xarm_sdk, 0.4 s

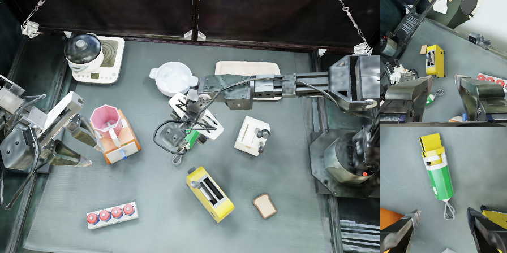R 31 -15 102, -6 16 -99, -60 -79 -9, 60. L -130 161 331, -28 -69 -67, -58 68 -45, 31. Camera -305 -25 877, 41 1 -91, 7 -100 2
right.set_servo_cartesian([31.5, -14.5, 102.4, -174.8, 8.1, -36.7])
right.set_gripper_position(850)
left.set_servo_cartesian([-129.6, 161.0, 330.6, -145.9, -36.1, -161.1])
left.set_gripper_position(441)

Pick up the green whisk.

right.set_servo_cartesian([49.9, -11.3, 82.1, -179.6, 0.8, -25.2])
left.set_servo_cartesian([-147.3, 194.0, 342.8, -152.6, -26.6, -166.3])
left.set_gripper_position(432)
